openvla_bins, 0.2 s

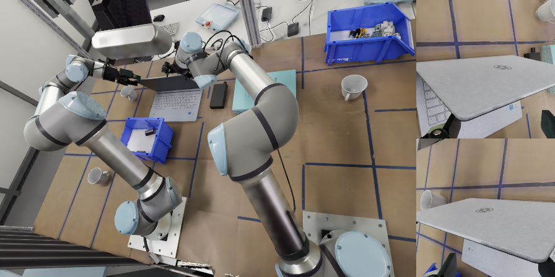R -154 -299 1052, -31 14 94, 95 14 30, 88. L -365 -302 1141, 88 16 45, 47 -11 -87, 87. Camera 927, -34 -41 -84

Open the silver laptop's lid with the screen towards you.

129 119 129 131 129 126 255 128 119 129 131 128 127 254
